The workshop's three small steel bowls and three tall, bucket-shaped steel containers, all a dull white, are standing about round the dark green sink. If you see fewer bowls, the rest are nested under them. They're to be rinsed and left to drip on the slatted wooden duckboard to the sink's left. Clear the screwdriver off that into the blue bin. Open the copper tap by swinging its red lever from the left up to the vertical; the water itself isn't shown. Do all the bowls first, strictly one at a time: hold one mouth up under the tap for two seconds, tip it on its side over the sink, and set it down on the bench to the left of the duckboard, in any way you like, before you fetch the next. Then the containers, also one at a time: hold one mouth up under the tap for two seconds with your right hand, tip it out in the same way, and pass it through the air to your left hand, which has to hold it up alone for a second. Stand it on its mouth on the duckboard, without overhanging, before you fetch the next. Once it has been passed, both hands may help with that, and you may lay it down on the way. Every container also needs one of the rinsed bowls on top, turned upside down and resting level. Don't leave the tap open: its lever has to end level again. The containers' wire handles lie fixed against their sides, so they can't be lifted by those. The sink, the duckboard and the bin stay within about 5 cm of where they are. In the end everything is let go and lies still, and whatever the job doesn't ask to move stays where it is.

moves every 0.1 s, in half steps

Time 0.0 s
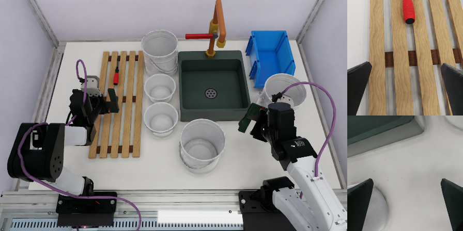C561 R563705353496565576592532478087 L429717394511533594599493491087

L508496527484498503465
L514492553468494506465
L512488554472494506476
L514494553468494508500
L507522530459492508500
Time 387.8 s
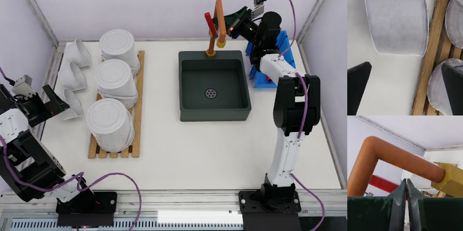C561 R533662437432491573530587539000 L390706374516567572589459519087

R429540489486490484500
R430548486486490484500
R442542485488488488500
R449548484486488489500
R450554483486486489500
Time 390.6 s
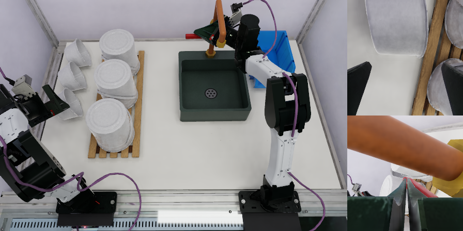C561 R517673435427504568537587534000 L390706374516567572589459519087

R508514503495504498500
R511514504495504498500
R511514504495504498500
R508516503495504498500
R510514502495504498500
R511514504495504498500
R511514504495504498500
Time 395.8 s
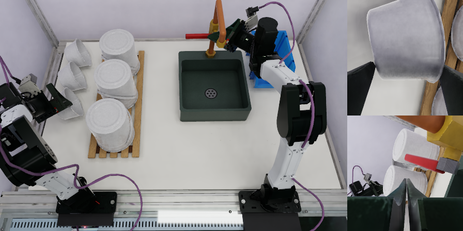C561 R529670426428508569538588530000 L390714382517566573588456519077

R500496500
R500496500
R500496500
R500496500
R500496500 L500488496
R500496500 L501476493
R500496500 L502434479
R500496500 L503392468
R500496500 L497396479506502504490
L491418491509502505490
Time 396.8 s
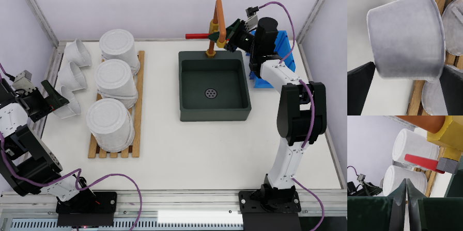C561 R529670426428508569538588530000 L390704378516567573588456521078

R500496500 L498462496505504502490
L503490497
L499488503
L496486506504504500490
L495484509505504502490
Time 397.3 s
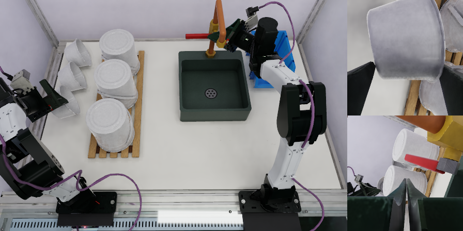C561 R529670426428507569538588530000 L391702377517567572587456520078

L495486509505504502490
L496492506
hold
hold
hold
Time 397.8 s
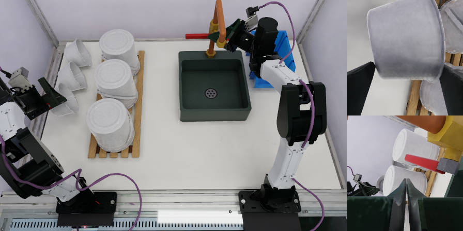C561 R529670426428507569538588530000 L390701378518566573588456518078

hold
hold
R503502483508500498500 L508486503503510512490
R505508469514500498500 L514472507507520525490
R509516452518498496500 L523458511512528536490
R508522441520498495500 L527446516516532543490
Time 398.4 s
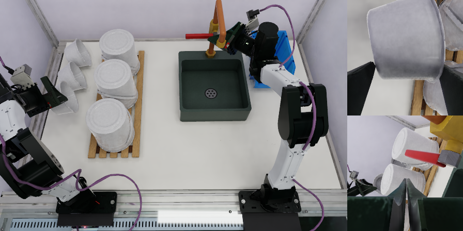C561 R529671422428504569539585535000 L392699379520565573592462509078

R510516440522498496500 L529438520516532550490
R512514440524498495500 L523436522517532552490
R511512438524498495500 L522440528518530553490
R511512438524498495500 L521444530515530552490
R510510436526498495500 L520446535515528552490
